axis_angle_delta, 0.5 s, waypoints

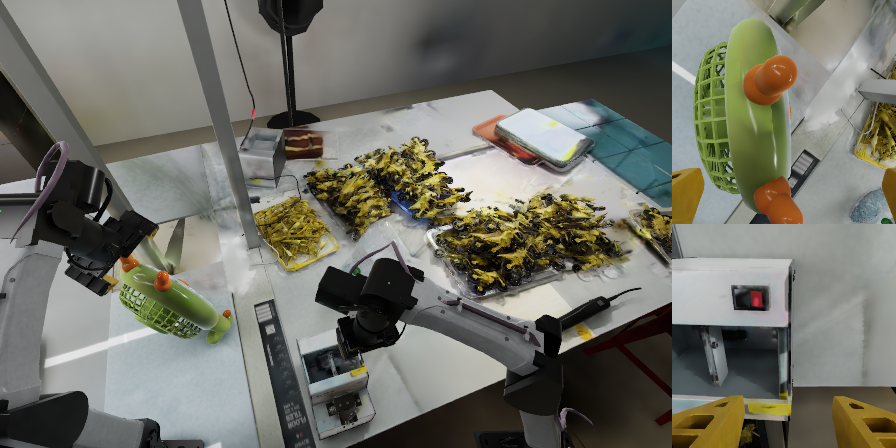R 169 -34 189, 3 5 -100, 29 -96 -4, 45. L 295 420 319, 39 6 -92, 81 -50 31, 94. Camera -78 44 852, 65 -4 -76, -2 -100 3

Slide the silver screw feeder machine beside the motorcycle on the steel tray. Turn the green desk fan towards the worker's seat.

right position: -0.2 0.0 -7.5; rotation: -0.86 0.41 -0.32 4.3; gripper: 3.6
left position: -0.1 0.2 -8.7; rotation: -0.04 1.00 0.01 19.6; gripper: 8.9
